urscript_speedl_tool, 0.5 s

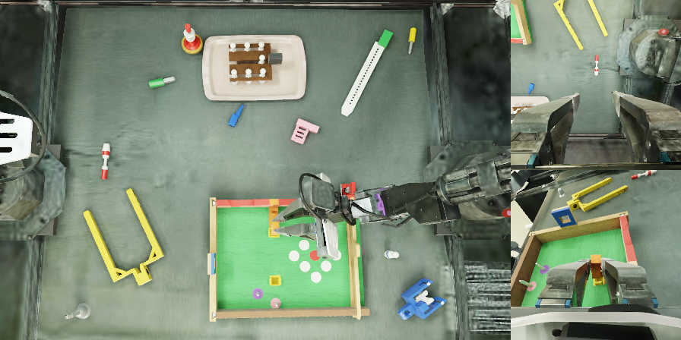R 57 782 40, -86 49 -14, -2 25 97, 12. L -298 519 116, 0 100 0, -100 0 0, 36. Camera 858, 2 98 18, 100 -2 0

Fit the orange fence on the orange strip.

speedl(in_tool([-0.007, 0.012, 0.003, -0.01, 0.01, 0.03]), a=5) # right
rq_move(255) # right
speedl(in_tool([0.000, 0.000, 0.000, 0.00, 0.00, 0.00]), a=5) # left
rq_move(71) # left
